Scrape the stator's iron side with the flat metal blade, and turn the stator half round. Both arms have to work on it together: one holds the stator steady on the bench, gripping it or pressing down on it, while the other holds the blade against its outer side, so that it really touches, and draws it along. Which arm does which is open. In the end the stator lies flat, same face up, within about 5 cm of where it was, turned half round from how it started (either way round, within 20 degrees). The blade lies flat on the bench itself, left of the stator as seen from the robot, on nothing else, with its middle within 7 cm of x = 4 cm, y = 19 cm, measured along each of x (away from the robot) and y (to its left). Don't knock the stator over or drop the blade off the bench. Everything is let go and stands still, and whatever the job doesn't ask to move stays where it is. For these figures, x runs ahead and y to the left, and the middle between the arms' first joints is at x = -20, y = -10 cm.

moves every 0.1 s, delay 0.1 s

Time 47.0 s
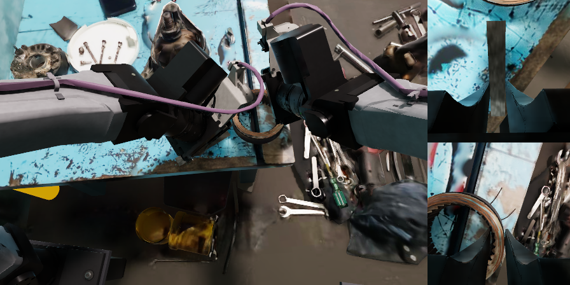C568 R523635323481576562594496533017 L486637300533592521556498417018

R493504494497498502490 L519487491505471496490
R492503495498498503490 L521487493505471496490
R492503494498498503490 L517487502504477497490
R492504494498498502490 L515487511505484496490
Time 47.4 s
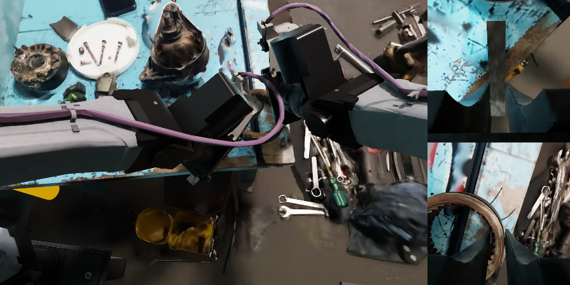C568 R523635323481576562594496533017 L491637293526592528573500431018

R492504494497498502490 L511486520505493495490
R492504494497498502490 L505487521505501496490
R492504494498498503490 L504487523504507496490
R492504494498498503490 L502487524504510496490
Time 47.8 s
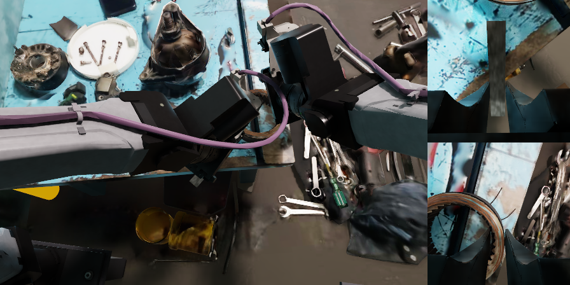C568 R523635323481576562594496533017 L491637295524592531577501436018

R492504494498498502490 L501487523503512496490
R493504493497498502490 L502488521503514495490
R493504493497498502490 L502488521503515495490
R492504494498498503490 L502488521503515496490
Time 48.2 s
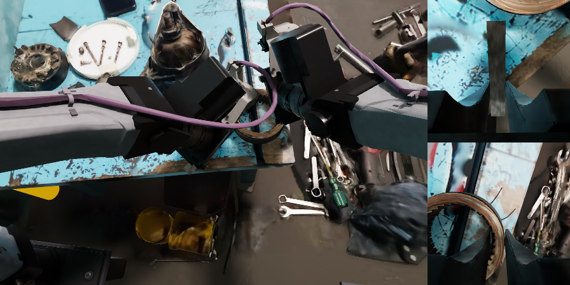C568 R523635323481576562594496533017 L488637300527592528570501429018

R492504494498498503490 L502489520503515496490
R492504494497498502490 L503489521503515496490
R493504493497498502490 L505488523503515495490
R492503494498498503490 L506488524502516495490
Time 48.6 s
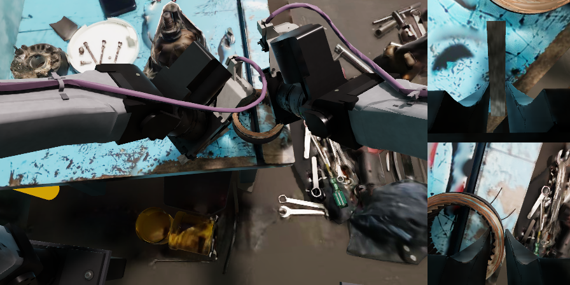C568 R523635323481576562594496533017 L486637303531592524561500421018

R492504494498498503490 L509488525503515495490
R492504494498498502490 L510487523503514495490
R493504493497498502490 L510487520503512496490
R493504493497498502490 L510487519503511496490
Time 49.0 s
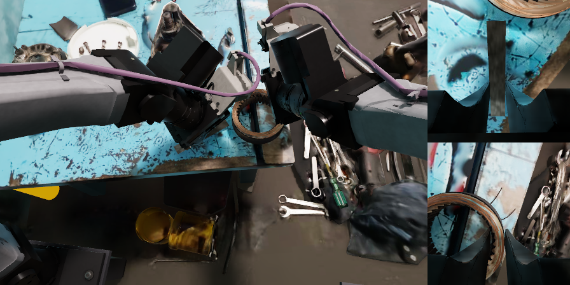C568 R523635323481576562594496533017 L485637307534592519550499414018

R492504494498498503490 L510487520503510495490
R492504494498498503490 L510487520503509495490
R492504494497498502490 L509487519503507495490
R493504493497498502490 L510487516503505496490
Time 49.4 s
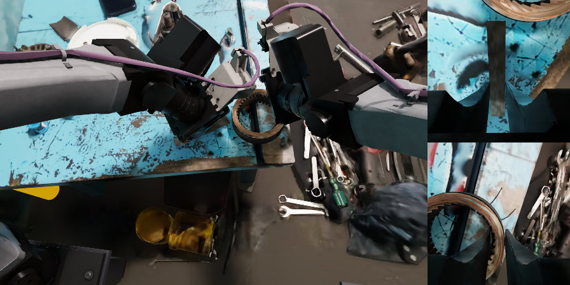C568 R523635323481576562594496533017 L485637310536592516543498410018

R492504494498498503490 L509488514503504496490
R492504494498498503490 L509488513503502496490
R492504494497498502490 L509488512503501496490
R493504493497498502490 L509488512503501496490
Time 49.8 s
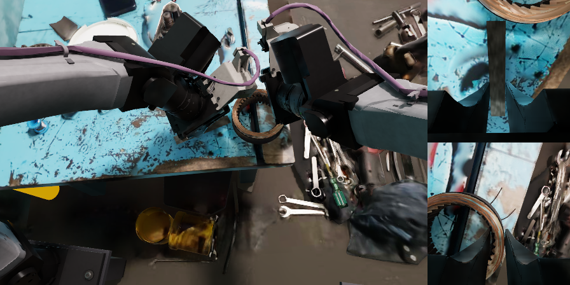C568 R523635323481576562594496533017 L485637311537592514540499408018

R492504494498498503490 L509488512502501496490
R492504494498498503490 L507489510502501496490
R492504494497498502490 L506493507501500497490
R493504493497498502490 L506495503
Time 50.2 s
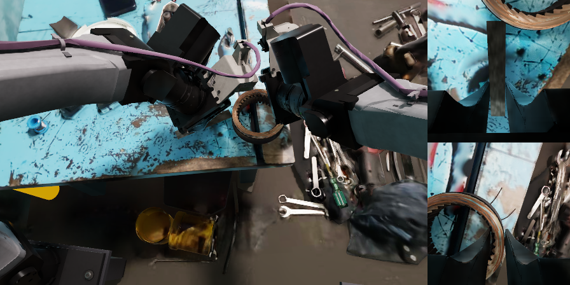C568 R523635323481576562594496533017 L486635313538591515540499408018

R492504494498498503490 L506495502
R492504494498498503490 L505496502
R492504494497498502490 L505496502
R493504493497498502490 L505496501
R492504494498498503490 L505496501
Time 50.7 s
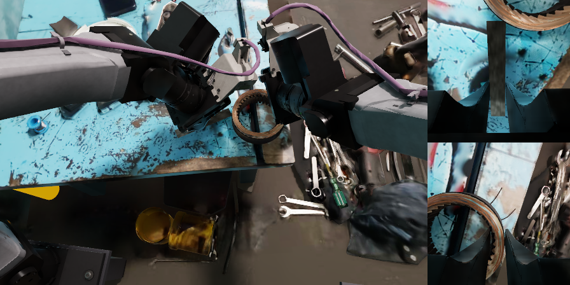C568 R523635323481576562594496533017 L486635314538591516540499408018

R492504494498498503490 L504497501
R492504494497498502490 L503498501
R493504493497498502490 L503498501
R492504494498498503490 L503498501
R492504494498498503490 L503498501
R492504494497498502490 L503498501
R493504493497498502490 L503498501
R492504494498498503490 L503498501
R492504494498498503490 L503498500
R492504494497498502490 L503498500
R493504493497498502490 L502498500
R492504494498498503490 L502498500
R492504494498498503490 L502498500
R492504494497498502490 L502498500
R494503495497498502490 L494497499
R496501498498498503490 L486495498
R497501499498498503540 L472493494
R498500500498498503540 L458492488
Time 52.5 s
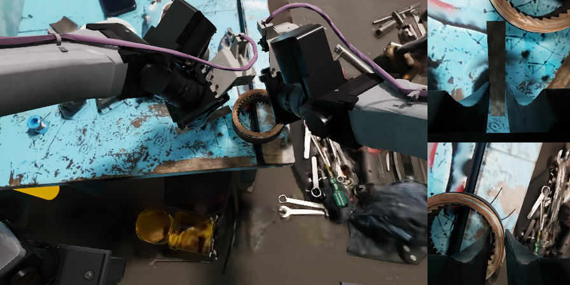C568 R523636322481577561594497534021 L486633315541590517541498409018

R499497503499499502532 L452500481499502504490
R500487510503501502500 L440513477496500509490
R500486511504501502500 L433521474495500512490
R499485511504502502500 L435522474494499512490
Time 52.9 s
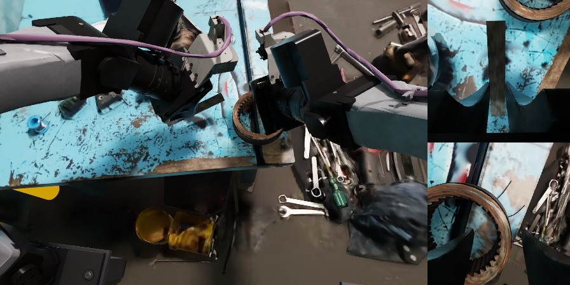C568 R522639320478580556593499537056 L481626315549585520539499408018

R501482509503508501500 L435520475495500512490
R502479507502514501500 L433521474495501511490
R502478508503516500500 L437523473494501512490
R502476509504520500500 L438524473494503512490
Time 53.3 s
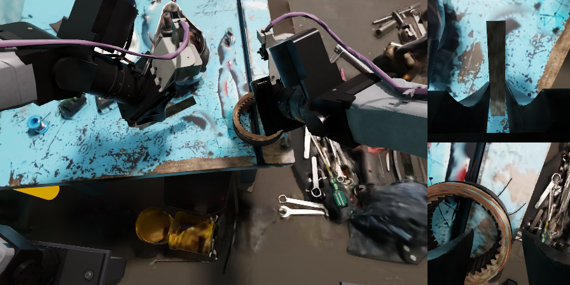C568 R523639318481582554594501533057 L467624314549585520539500408018

R502474509505523500500 L437526471494505512490
R501474512506521501500 L442528471493504511490
R500472514507523501500 L443528471493506511490
R500471515507524501500 L442530469493508511490
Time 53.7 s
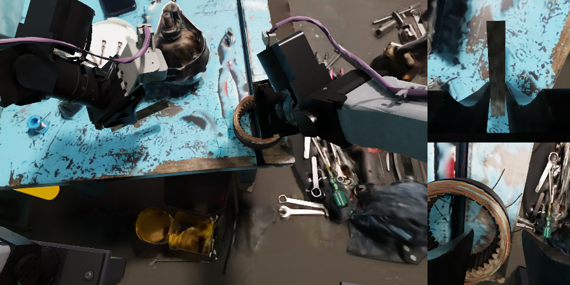C568 R524639315492586551598499518057 L455624313548585520537501407018

R498471518509522502500 L448530469492507511490
R498471520510523502500 L449530468493509510490
R498471519509525502500 L447530467492510510490
R497471522510522503500 L452530466491508509490
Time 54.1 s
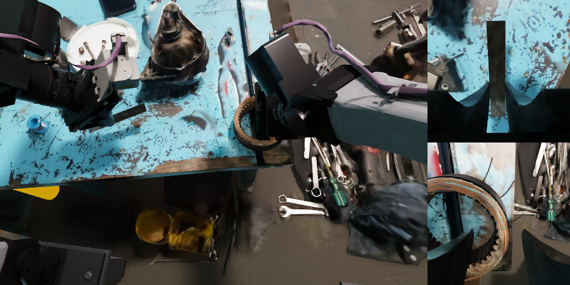C568 R525638311503588547600496501057 L443627313547587519532503405018

R496471522511524503500 L459531467491509509490
R495472521510526503500 L463535465490508508490
R494471523512522503500 L469535463488506508490
R493472524512523504500 L478537461487505507490
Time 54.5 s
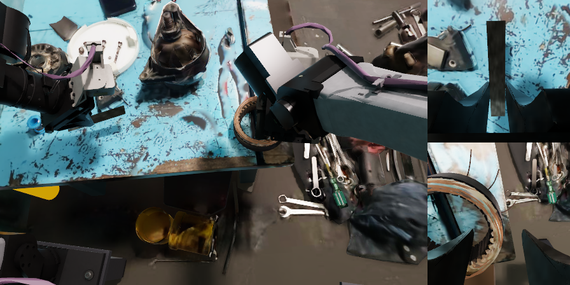C568 R526638309514590541598493482057 L433628314545587519526508404018

R493472523512526504500 L486538461487503506490
R492474522512529504500 L487535461486501506490
R490475522513531505500 L487531461486500506490
R490477522513531505500 L487527463486500506490
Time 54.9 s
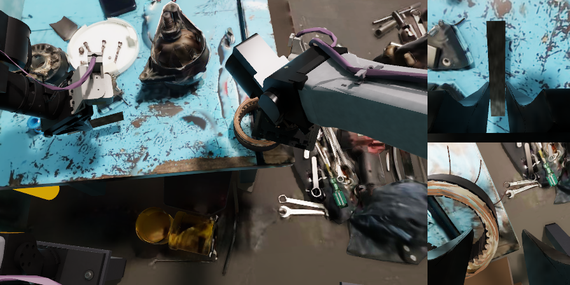C568 R526638306524591534592489463057 L432632313545587518523508403018

R489479522513531506500 L487527463486500506490
R488480522513531506500 L487527463486499506490
R487481523513529506500 L487526463486499506490
R488482525514523506500 L487522468488499506490
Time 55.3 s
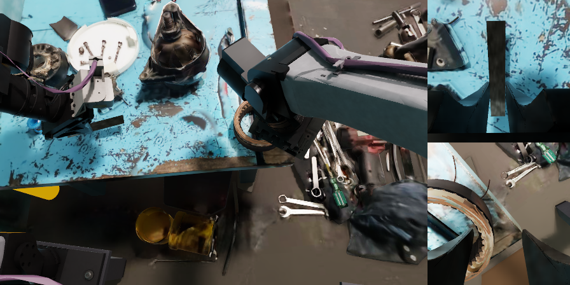C568 R525638303533591523579487440057 L431634310545588515522505403018

R488484525514520506500 L489515478492499505490
R488487524513519505500 L493509488496500504490
R488489523512520505500 L496504494
R488490523512517505500 L498502496
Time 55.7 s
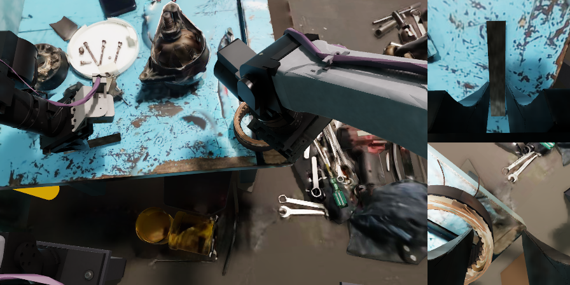C568 R525638303537591518567487427057 L429638304541591508523499403018

R489490524512513505500 L500501498
R490489524512509504500
R491489524511506504500
R492489524511505503500
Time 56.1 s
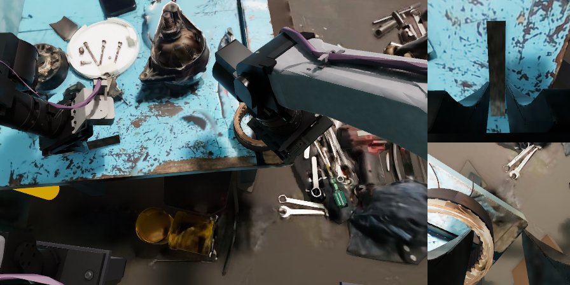C568 R524638302537591515560489421057 L428638304540591508523499403018

R492489524511504503500
R492489524511504503500
R492489524510503503500
R492489524510503503500
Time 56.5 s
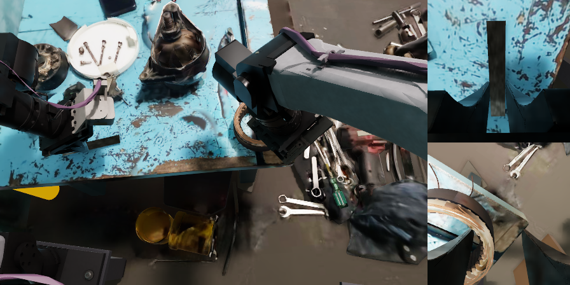C568 R524638302537591516559490420057 L428638304540591508523499403018

R494489522509503502500
R498489516508502501500
R500489512506501500500
R501490508505500499500
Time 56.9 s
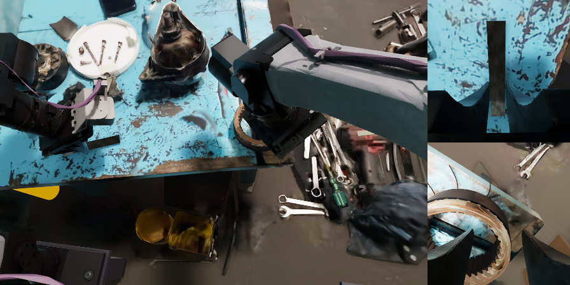C568 R521638306535591519558495419057 L428638304540591508523499403018

R501491506504500500500
R501493503
R500494502
R499494501
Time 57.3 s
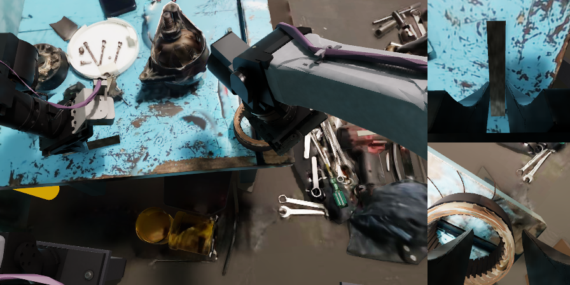C568 R522638308537590522558496418057 L428638304540591508523499403018

R499495501
R499495501
R499498500
hold
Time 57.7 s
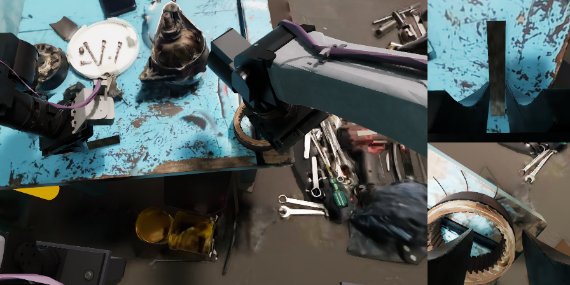C568 R522636308536590523558498418057 L428638304540591508523499403018

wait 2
R500501495499501500500 L500501500
R501501491499503500500 L500502500
R501501487499504500493 L500502500
R502502484499505500493
R503504484498504499495
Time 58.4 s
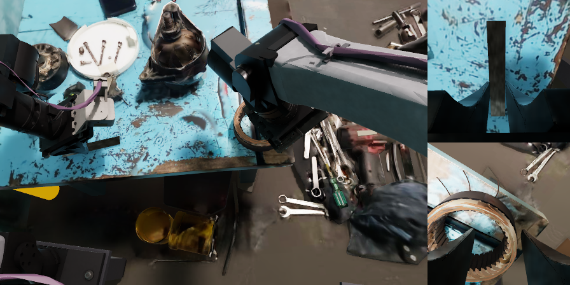C568 R521635308535591524555501417053 L428639303540591507523498403018

R505507485497503498500
R506507488496502498500
R506507488496501498500
R506507488496500498460 L501501501500500499523
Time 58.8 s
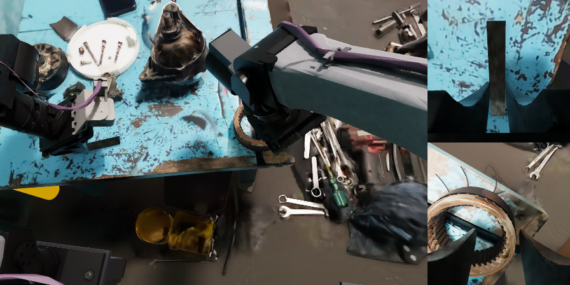C568 R520634307535591524553502415050 L428639303540591507523498403018

R506507488496500498460 L500501501500500499523
R504505491497500498467 L500500501500500500517
R500504496499500500484
R500504497499500500485
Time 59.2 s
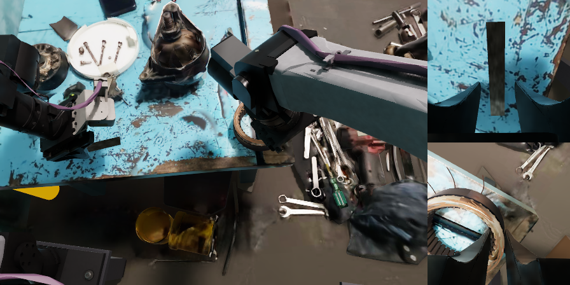C568 R522635305537590522553499415016 L429639303541591507523497403040

R500504496499500500485
R502501499498492499490 L499487501
R504499502498483499490 L499475501
R506498505498475499490 L499461505502500500509
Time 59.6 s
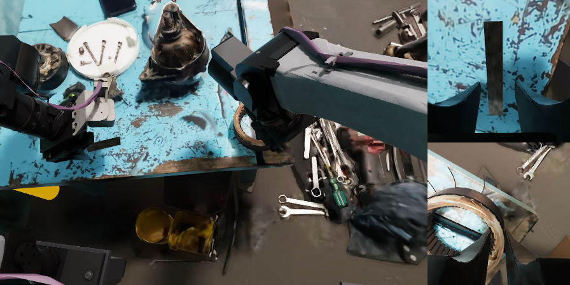C568 R522635305536590523555500416016 L429638301541591504523494403040

R508497508498471499490 L498448515507500500509
R507497509498470498490 L496445515508500500510
R507497511498471498490 L494445512508500500505
R506497509498478498490 L494458511507500500500
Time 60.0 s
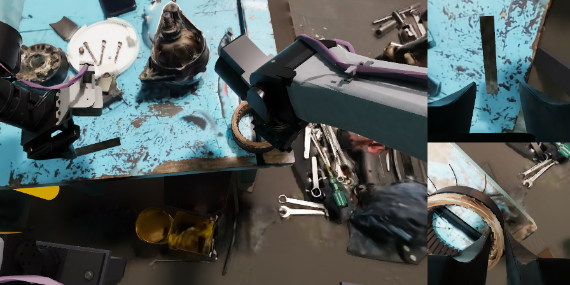C568 R523635306528591532575500434016 L428626301541591502523492403051

R506497510498478498490 L493458510507501500505
R505497510499477499490 L491455507506501500505
R505497509499479499490 L492457508507502500500
R505497510498476499490 L493460509508502500500
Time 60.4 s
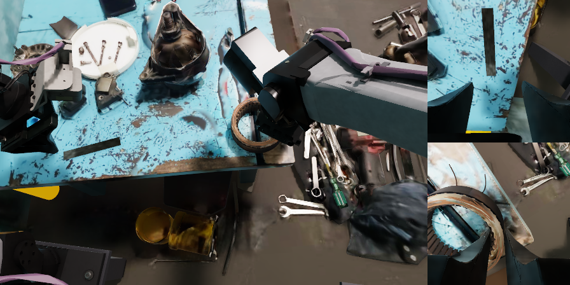C568 R523635308522591536587499450016 L425615301541591502524492403057

R504497512499474499490 L493463506507502500500
R503497513499470499490 L495471506507501500500
R502497513499469499490 L498480507507502500500
R501497513499468499490 L500486505505502500500
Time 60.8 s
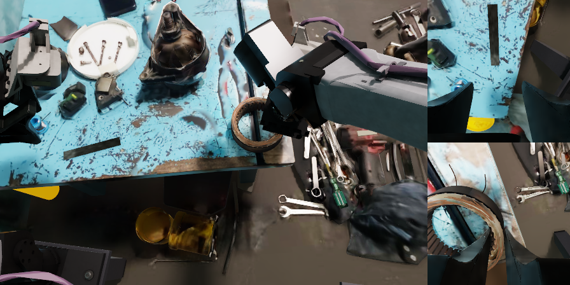C568 R524635311513591540596499472016 L423607301541591504524494403057

R500497513499468499490 L500487504505501500500
R499497513499467500490 L500487504505501500500
R497497513499467500490 L500488504505501500500
R495497513499466500490 L500490503504501500500
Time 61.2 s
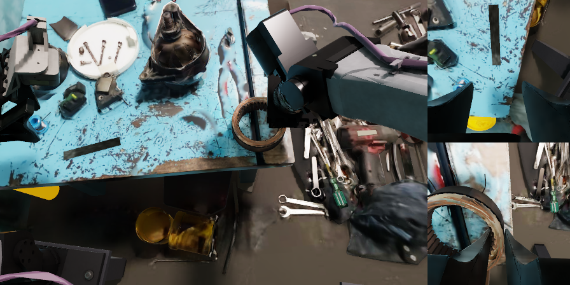C568 R525635314502591541600498499016 L423606302541591505523495403057

R492497514499466500490 L500494502
R490497516500466501490 L500497501
R488497518500465502490
R485497519500465502490
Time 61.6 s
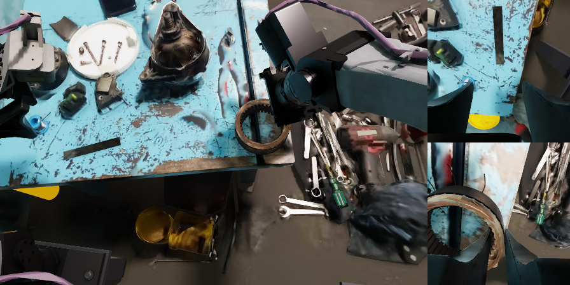C568 R525635316492592539596497528016 L423604303541591508522498403057

R484497519501465503490
R483497518501466504490
R483497517500466504490
R482497517500466504490
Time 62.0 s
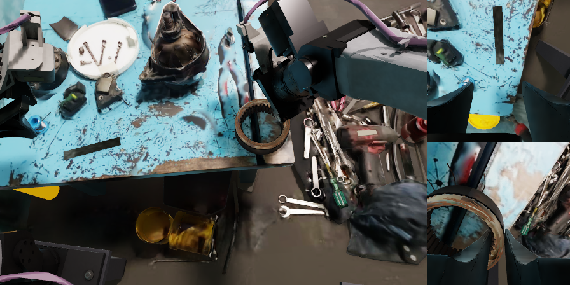C568 R523635319481592533584497555016 L423604303541591508522498403057

R481497516500465504490
R480497515501465505490
R479497514501466505490
R479497513500466506490
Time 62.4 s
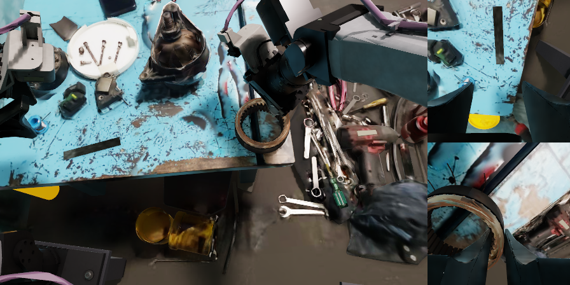C568 R520635321473593525564498577016 L423604303541591508522498403057

R478497513500466506490
R478497512501466506490
R477497511501466507490
R477497510501466507490
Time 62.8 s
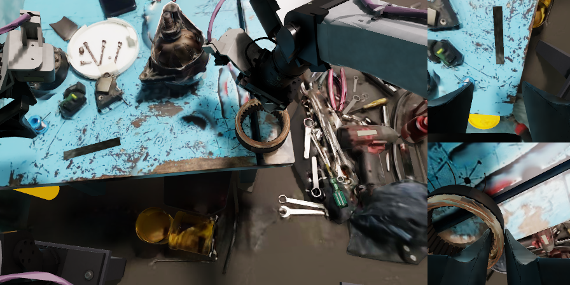C568 R518635323468594514538500592016 L423604303541591508522498403057

R476497510501467507490
R476497509500467508490
R475497508500467509490
R473497506500467509490
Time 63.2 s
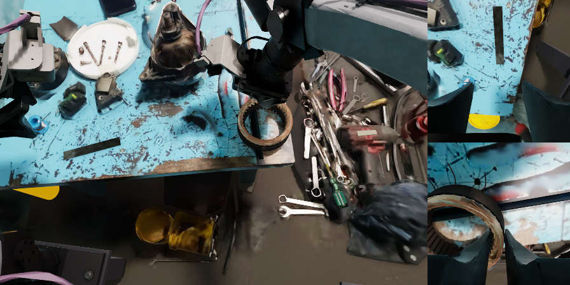C568 R516635324466594502510501600016 L423604303541591508522498403057

R472497504500467510490
R471498503500467510490
R470499501500467510490
R472499501500476510490
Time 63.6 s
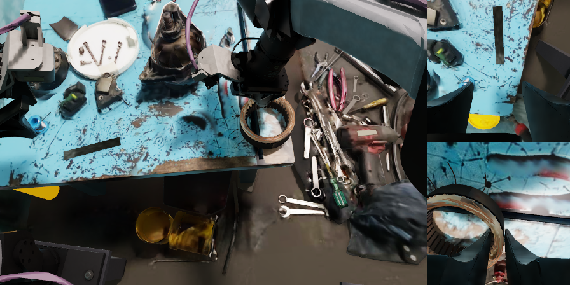C568 R513635324468594490480504598016 L423604303541591508522498403057

R473500500500477510490
R474500499499477510490
R476501498498479509490
R475501497498478509490
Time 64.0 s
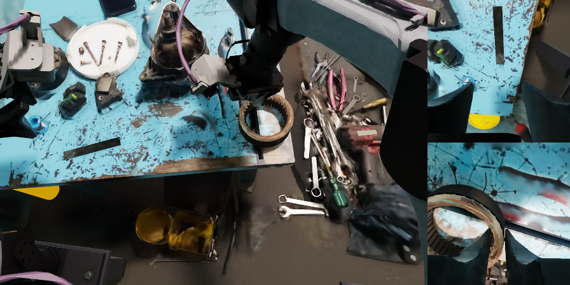C568 R511635324470594483460503591016 L423604303541591508522498403057

R475502496498476509490
R476502496498479509490
R479502498498485509490
R481502499498491509490
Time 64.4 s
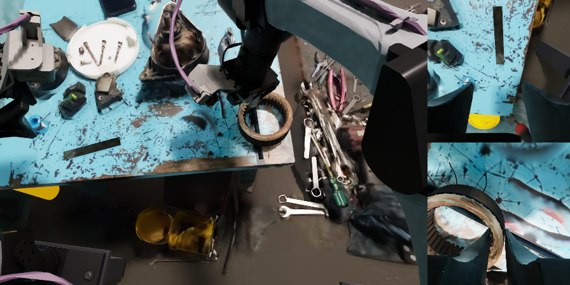C568 R508635323473593477443504582016 L423604303541591508522498403057

R483502500498495508490
R483502500498496508490
R484502500498496508490
R485502499498497507490
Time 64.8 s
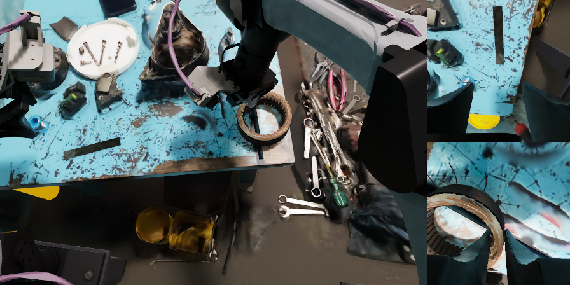C568 R508635323473593475440504580016 L423604303541591508522498403057

R488502498497498506490
R491502497498499504490
R494502498
R498502497
